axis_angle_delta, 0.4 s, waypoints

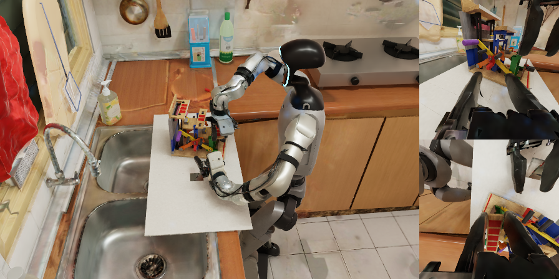R 266 45 110, 0 -1 -100, 93 37 0, 27. L 313 119 66, 55 -84 -1, -84 -55 3, 40. Camera 143 1033 919, 12 -76 -64, -99 -16 0

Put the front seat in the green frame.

right position: 0.5 0.0 0.1; rotation: 0.08 0.04 -1.00 5.2; gripper: 0.0
left position: 0.0 0.0 0.0; rotation: -0.85 -0.52 -0.03 0.1
